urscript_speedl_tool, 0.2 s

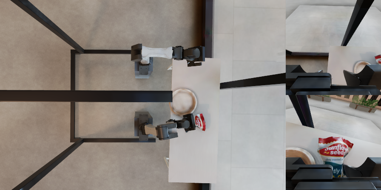R 423 1966 -205, 86 51 6, 16 -15 -98, 74. L 389 1705 256, 73 68 0, 0 -1 -100, 74. Camera 1998, 2 100 0, 100 -2 0

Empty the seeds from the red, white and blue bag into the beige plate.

speedl(in_tool([-0.002, 0.000, 0.004, -0.02, 0.00, 0.00]), a=5) # right
rq_move(0) # right
speedl(in_tool([0.000, 0.000, 0.000, 0.00, 0.00, 0.00]), a=5) # left
rq_move(0) # left
